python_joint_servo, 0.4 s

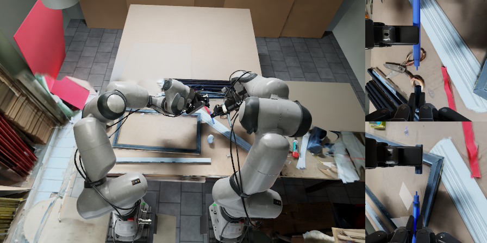R joints -12 26 1 -117 44 114 -53, 519 -192 110, -15 69 -71, 16 -69 -70, 8. L joints 25 58 -55 -112 16 172 145, 601 -161 107, 15 -69 -71, -16 69 -70, 9. Camera -136 9 1169, 50 -1 -87, 2 -100 3
right.servo_j([-0.205, 0.455, 0.020, -2.044, 0.767, 1.987, -0.932])
right.gripper.move(0.008)
left.servo_j([0.436, 1.009, -0.967, -1.962, 0.282, 3.006, 2.531])
left.gripper.move(0.009)

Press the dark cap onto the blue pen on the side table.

right.servo_j([-0.199, 0.480, 0.021, -2.006, 0.766, 1.979, -0.916])
right.gripper.move(0.000)
left.servo_j([0.436, 0.988, -0.966, -1.999, 0.280, 3.032, 2.516])
left.gripper.move(0.000)
